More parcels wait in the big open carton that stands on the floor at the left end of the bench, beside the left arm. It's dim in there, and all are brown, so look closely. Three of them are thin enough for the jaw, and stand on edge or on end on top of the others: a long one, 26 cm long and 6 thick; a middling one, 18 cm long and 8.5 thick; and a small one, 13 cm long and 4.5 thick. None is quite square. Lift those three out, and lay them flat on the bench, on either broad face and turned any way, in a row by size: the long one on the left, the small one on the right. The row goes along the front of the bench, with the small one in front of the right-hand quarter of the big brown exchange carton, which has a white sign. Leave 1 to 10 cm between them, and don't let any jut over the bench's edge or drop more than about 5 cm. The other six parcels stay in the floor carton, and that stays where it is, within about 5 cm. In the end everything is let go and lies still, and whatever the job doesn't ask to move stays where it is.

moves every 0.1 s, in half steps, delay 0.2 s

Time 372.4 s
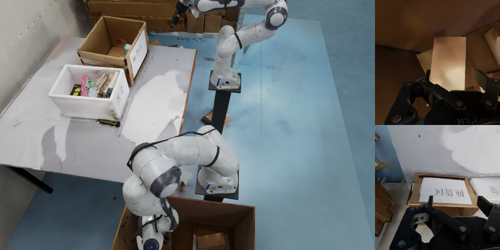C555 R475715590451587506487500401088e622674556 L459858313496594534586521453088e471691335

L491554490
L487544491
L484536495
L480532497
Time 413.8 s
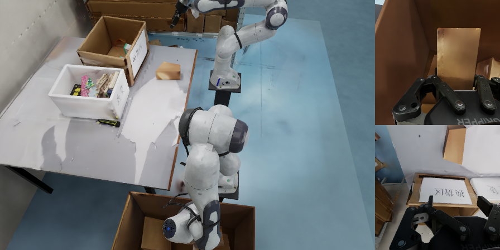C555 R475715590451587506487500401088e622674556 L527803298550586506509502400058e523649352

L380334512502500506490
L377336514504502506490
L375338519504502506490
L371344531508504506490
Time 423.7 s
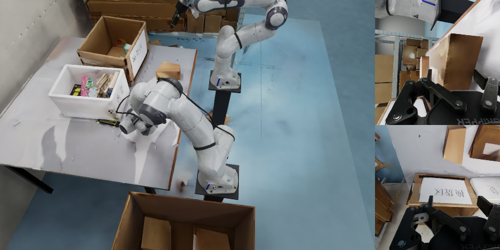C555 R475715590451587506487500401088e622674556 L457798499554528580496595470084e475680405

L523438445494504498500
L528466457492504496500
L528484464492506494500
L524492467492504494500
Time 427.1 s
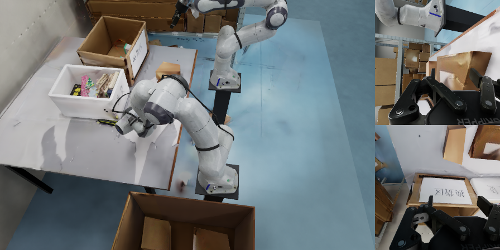C555 R475715590451587506487500401088e622674556 L459786489557528577496595468071e481669398

L501440336488502509500
L512442313486500509500
L522446307484498509500
L530454306485498511500
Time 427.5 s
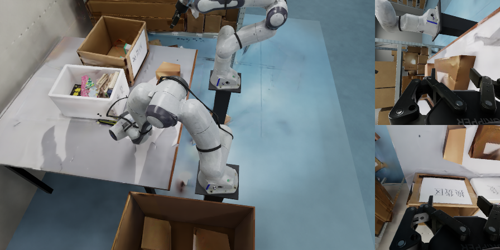C555 R475715590451587506487500401088e622674556 L455782472559532575493594466071e483665392

L534460310485500513500
L534464314485500515500
L535468316485502517500
L535472318483502519500
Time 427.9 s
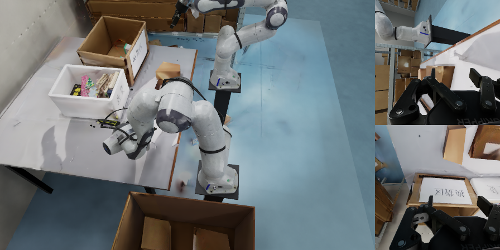C555 R475715590451587506487500401088e622674556 L456778442558540570489590457071e492657382

L535474322481504519500
L537478324479504521500
L537480326477504523500
L539486328473504525500
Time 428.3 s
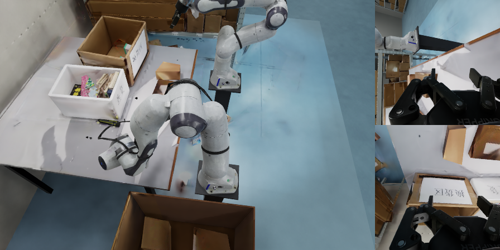C555 R475715590451587506487500401088e622674556 L459776413558552563483583448071e501652374

L537492328471506528500
L537504330469506530500
L537512334470506532500
L538524336471508530500
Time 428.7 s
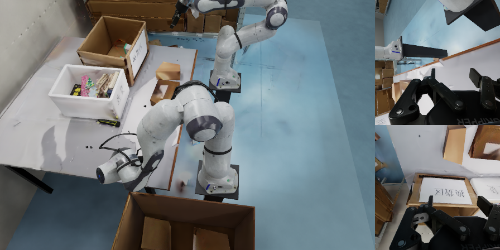C555 R475715590451587506487500401088e622674556 L463776383556565552475572436071e510649369

L540532340473508527500
L542544344475510523500
L542556346477510521500
L542570352479510519500
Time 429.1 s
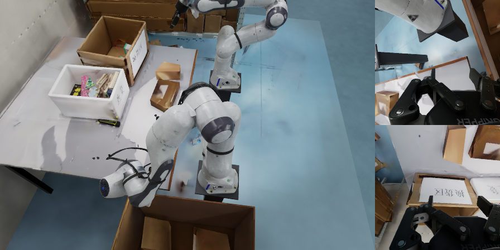C555 R475715590451587506487500401088e622674556 L468780355550578537465557426071e517647366

L543582356481510517500
L545598359483512515500
L547610359485512513500
L547620363485514511500
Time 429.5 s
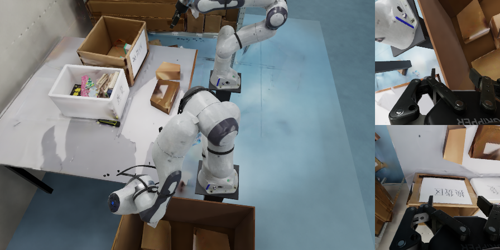C555 R475715590451587506487500401088e622674556 L474789331545586524458544421071e517648362

L549626363485514511500
L549630365483514511500
L549632365483514511500
L549634365481514513500
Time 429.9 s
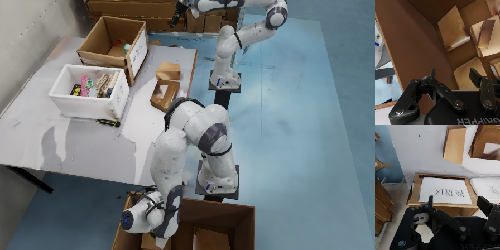C555 R475715590451587506487500401088e622674556 L481805310540591514452534419071e506653355

L545636365481514513500
L541644372481512515500
L538650380481512515500
L531660394481510517500
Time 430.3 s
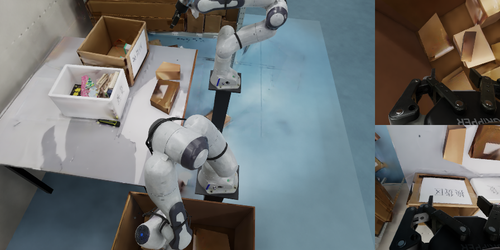C555 R475715590451587506487500401088e622674556 L490824290535594503445523420071e491664344

L527666404481510517500
L518660427483510515500
L511650443485510513500
L502624460487508511500
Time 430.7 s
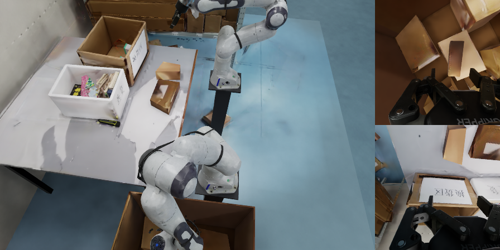C555 R475715590451587506487500401088e622674556 L495847276527596493440511421071e483683327

L496600470488506509500
L495566476490504507500
L495540478492502504500
L495514480492500502500
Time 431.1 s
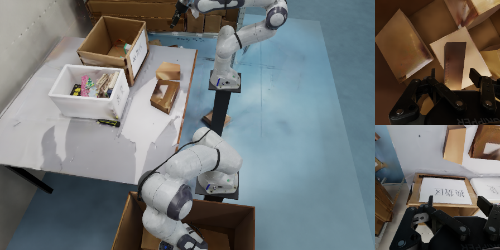C555 R475715590451587506487500401088e622674556 L497867272522597488436505423071e480703317

L495498482494498502500
L495490486494496502500
L497488488494496502500
L500488492494496502500
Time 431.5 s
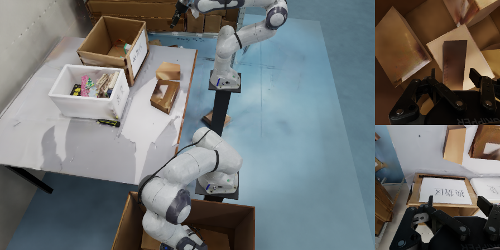C555 R475715590451587506487500401088e622674556 L496872271522597487435504424071e479709315

L502488492494496502500
L500488494
L502490498
L502492502
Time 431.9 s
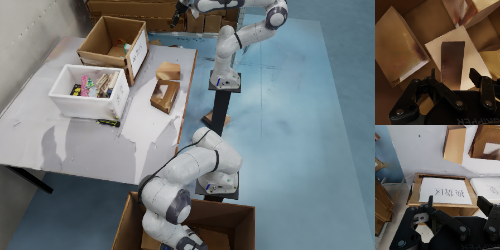C555 R475715590451587506487500401088e622674556 L496872270521597486436502423071e479709315

L504492506
L504494506
L504494504
L504494500
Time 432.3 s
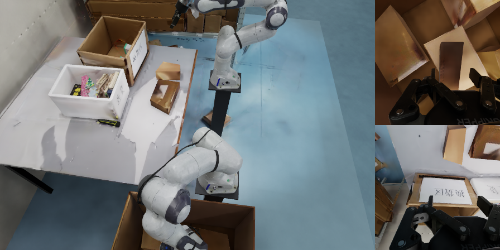C555 R475715590451587506487500401088e622674556 L496871270520597485437501422071e479709315

L502494498
L500494498
L500496498
L498496500
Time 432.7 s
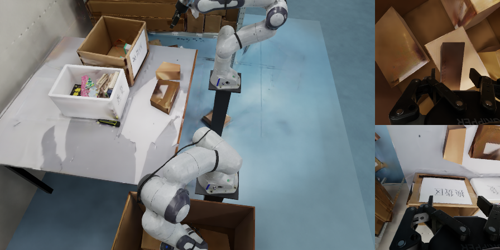C555 R475715590451587506487500401088e622674556 L496871270521596484437501423071e478709316

L498496500
hold
hold
hold
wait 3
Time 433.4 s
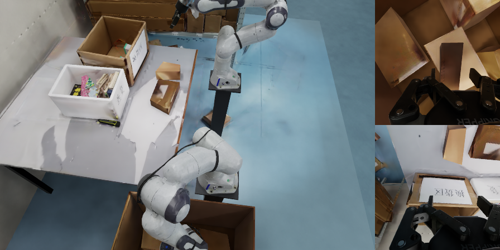C555 R475715590451587506487500401088e622674556 L496870269521596484436501423071e479708316

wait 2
L502518502
L504532504500498502500
L504534506
L504544504
L504552500
L502554496
L498556492
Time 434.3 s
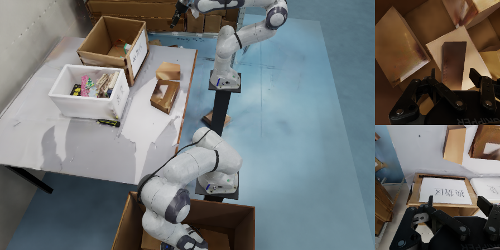C555 R475715590451587506487500401088e622674556 L497872271521597485436502423071e479709316

L495556488
L495550488
L495550488
L495550488496498504500
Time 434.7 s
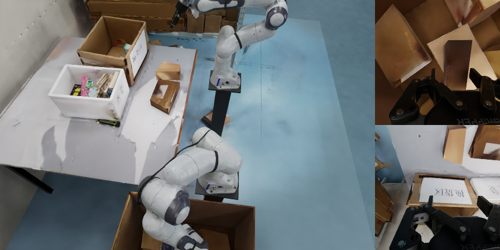C555 R475715590451587506487500401088e622674556 L498875272522597486436503423071e478712315

L495546488496498504500
L495542488496498504500
L495538488496496504500
L495534490496496504500
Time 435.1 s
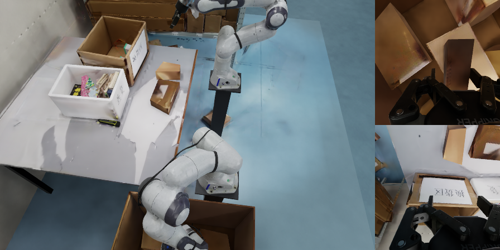C555 R475715590451587506487500401088e622674556 L498877272522597486436503423071e478714315

L495532490496496504500
L496530492496496504500
L496528492
L498522496
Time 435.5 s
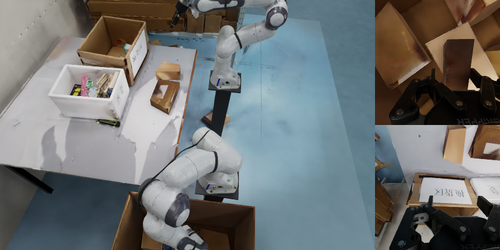C555 R475715590451587506487500401088e622674556 L497878271521597485436502423071e479716314

L498514498
L498504498
L498496498
L498492500
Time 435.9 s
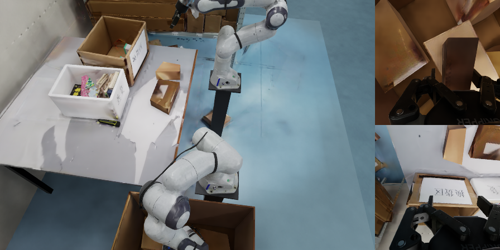C555 R475715590451587506487500401088e622674556 L497882270520597484437500422071e479720313

L500490502
L502492502
L502492502
L502492502
L502492502
L502492502
L502492502
L502492502
L502492504
L502494504
L504494504
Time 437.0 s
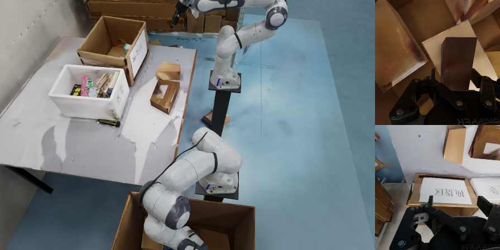C555 R475715590451587506487500401088e622674556 L497882270519597484437500422071e479720313

L502498504
L502498502
hold
hold
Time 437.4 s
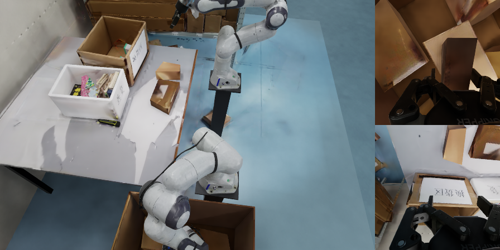C555 R475715590451587506487500401088e622674556 L497882270520597484437500422071e479719313

hold
L500502500500502498460
L500502500500502498460
L500502500500502498460
L500502500500502498460
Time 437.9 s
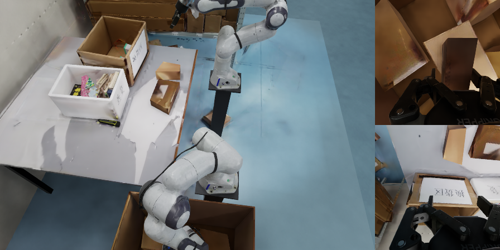C555 R475715590451587506487500401088e622674556 L497881270520597484437500422062e479719313

L500502500500500500460
L502502500500500500460
L502502500500500500460
hold
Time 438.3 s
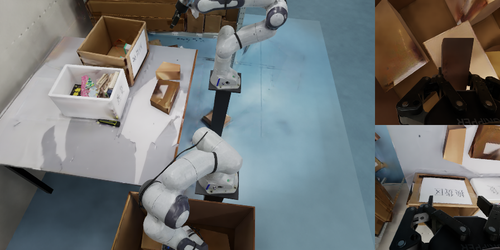C555 R475715590451587506487500401088e622674556 L497881270520597484437500423044e478719314

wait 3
L502492500
L502480500
L500446500
L500412500502500500490
L494364504506498498490
L491324511512496497490
L483298525520494495490
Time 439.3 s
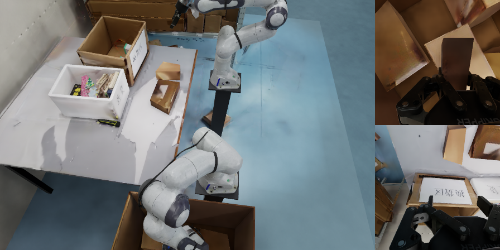C555 R475715590451587506487500401088e622674556 L498877270521597484438501422044e479714315

L478284537524492495490
L471282554526490497490
L467288564528492497490
L462298574526492497490
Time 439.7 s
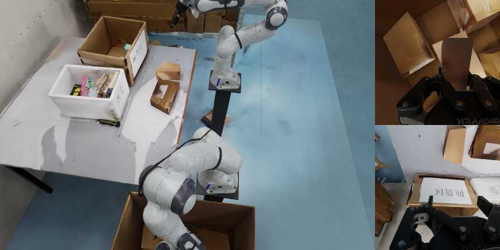C555 R475715590451587506487500401088e622674556 L496853272526596494443511419044e485690320

L456308578526494499490
L452316581524494499490
L450322583522492499490
L446326587520488499490
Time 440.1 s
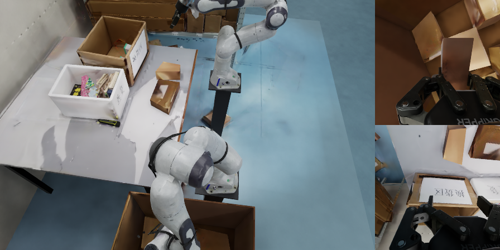C555 R475715590451587506487500401088e622674556 L492826283530595511448526418044e497666334

L443330589520486499490
L441336597520486499490
L439342601520486499490
L439350607520488497490
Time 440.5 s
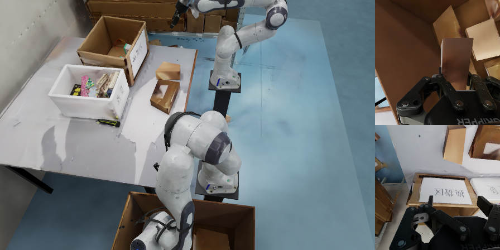C555 R475715590451587506487500401088e622674556 L486802297534591525453539421043e509654348

L440358611520488497490
L440370619522488495490
L441380627522490493490
L443396637524490493490
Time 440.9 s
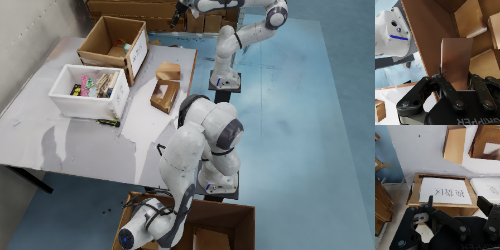C555 R475715590451587506487500401088e622674556 L480782317536585539459552425043e519648358

L443410643524492491490
R500500500498500500481 L448428651526492491490
R500500500496498500481 L452442655526494491490
R500502500488496503481 L456458660526494491490
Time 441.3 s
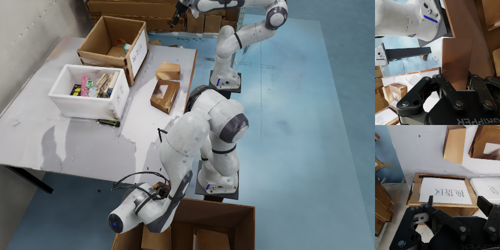C555 R475715590451587506487500401088e622674556 L475768340539575553465566433043e524646364

R500504500482492505500 L461468666525494489490
R498508500472486507500 L465476670527494489490
R494514494466482508500 L467482670527494489490
R492522494458478510500 L467488670527492487490
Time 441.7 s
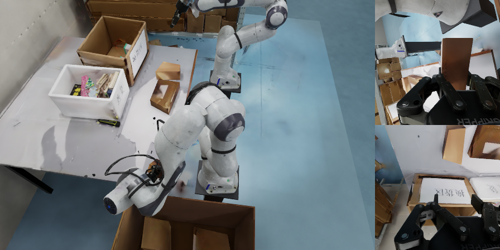C555 R476715591450587503488496401069e623674558 L470763366543563565471578444043e523646367

R488532495452474510500 L465492670529492486490
R486544499448474509500 L461496670529492484490
R482552501446474507500 L459498670531492484490
R480558501444476505500 L457500670531492482490
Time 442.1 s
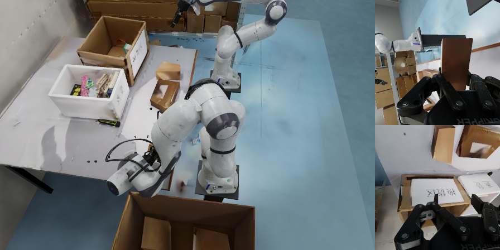C555 R476719593447583481497477403069e623674566 L468761394545549575477587457043e521646369

R476558503444478503500 L455502671529492482490
R476560501446480501500 L455504673527492485490
R474560501446482499500 L453506675525490487490
R474562493448482495500 L451504677523490489490
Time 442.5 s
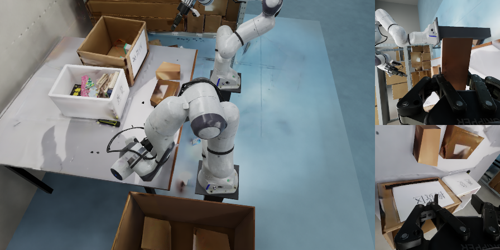C555 R475728594448571454509450414069e620673580 L467761421547532583485595472043e513648372

R475564487448482493500 L449502679521492489490
R475566477447482489500 L451502681518494491490
R476568469449484487500 L451502683516494493490
R478566461451484485500 L454502687514494493490
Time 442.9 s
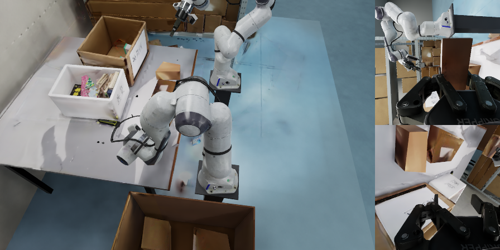C555 R473738593453556431515428432069e611671596 L465761448545518587493598483043e504651376

R478564455453484482500 L456500689514494493490
R479560447453484482500 L458498692512494493490
R479556441451484483500 L458498694512494493490
R479548433453484484500 L458496696512494493490
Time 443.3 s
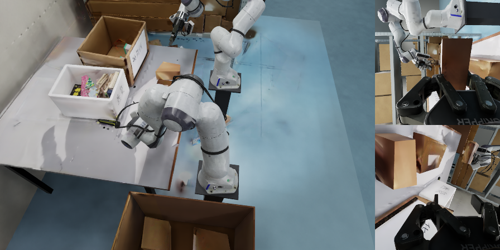C555 R471749587463539415513412454069e598672611 L465761474544511589495599490043e496655383

R478540429453486484500 L458496698512492493490
R476524423455488488500 L458496698512492493490
R474510417457490490500 L460496696512492493490
R472496421462494494500 L461494680510492493490
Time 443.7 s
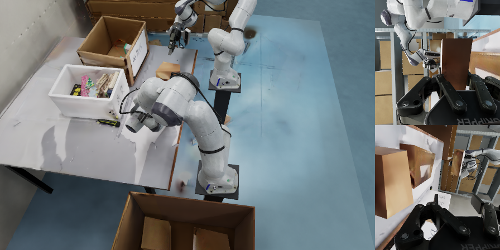C555 R469759577474523406506403475069e585677624 L465761501543507590497600494043e489661392

R472488427468496494500 L463494666510492493490
R475486439474500495500 L463492640510492493490
R475486451480502495500 L464490620508492494490
R478488461486504495500 L463490590508492496490
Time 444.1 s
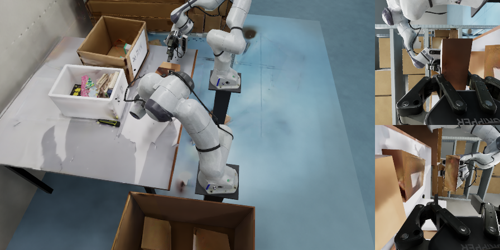C555 R467762566480509402503401490069e577684631 L466762524543504590498600497043e484668401

R482490469488504495500 L462488570506492496490
R485492477492504496500 L460486548504490496490
R489492481492504496500 L460484536504490496490
R489492483494504496500 L461484528504492496490
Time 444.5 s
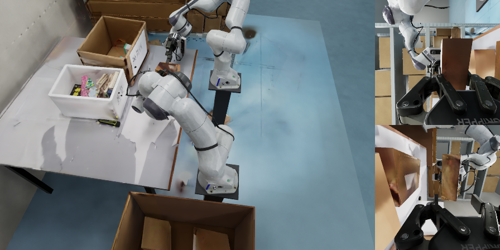C555 R466761562481505402503400494069e575687634 L467762535543502590498600498043e481673406

R491492484494504496500 L463484526504492496490
R491492484494504496500 L463484526504492496490
R491494484494504496500 L463484524504492496490
R493494488 L469488522504494496490
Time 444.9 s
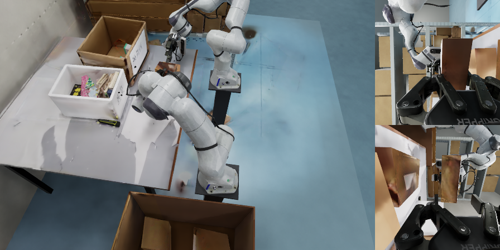C555 R465761561481504402502400495069e575688634 L466762536543502590499600499043e481674406

R496496494 L479492515
R498496498 L486498507
L494500500
hold
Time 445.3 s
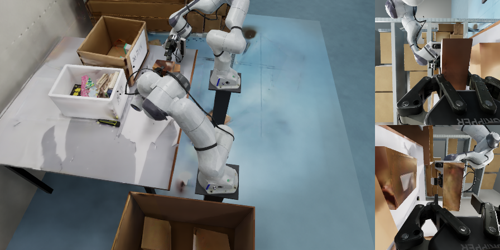C555 R464760559479502402501400498069e575690635 L462761539540500591500600500043e480675407

L504498496
L506498498
L506498498
L504498496
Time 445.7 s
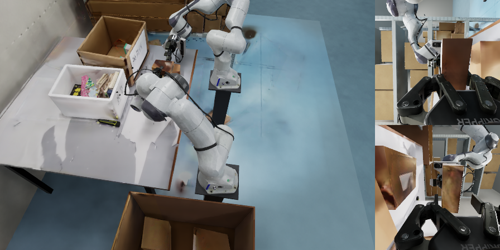C555 R464760559479501402501400498069e575690636 L461761539540499592501600500043e479677407

R502502504 L504500496
R502502504 L502500496
R504502504 L502500496
R504502504 L502500496
R504502502 L502500496
L502500496
L502500496
L502500496
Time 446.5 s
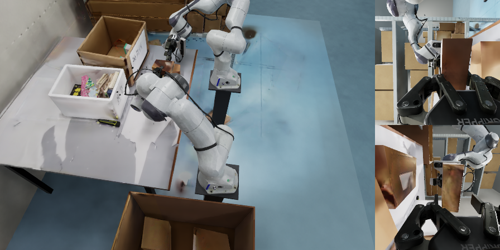C555 R464760560479502402501400498069e575690635 L461761539540499592501600501043e479676407

L502500496
L502500496
L502498496
L502498496
L504498498
L504498498
